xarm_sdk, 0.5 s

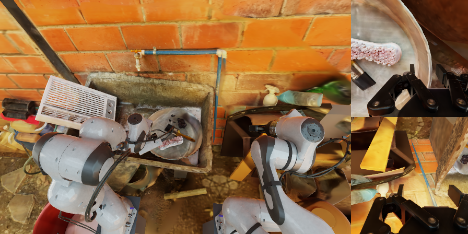R 349 -363 406, 48 0 -87, 1 100 1, 89. L 366 198 79, 6 -8 -100, -50 86 -9, 49. Camera -109 21 1187, 53 2 -85, 7 -100 2
right.set_servo_cartesian([348.5, -363.0, 406.4, 179.5, 29.0, 179.4])
right.set_gripper_position(850)
left.set_servo_cartesian([365.9, 198.0, 78.7, -174.5, 0.5, -149.5])
left.set_gripper_position(464)

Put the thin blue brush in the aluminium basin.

left.set_servo_cartesian([402.0, 223.8, 148.0, -175.8, 0.2, -160.7])
left.set_gripper_position(461)
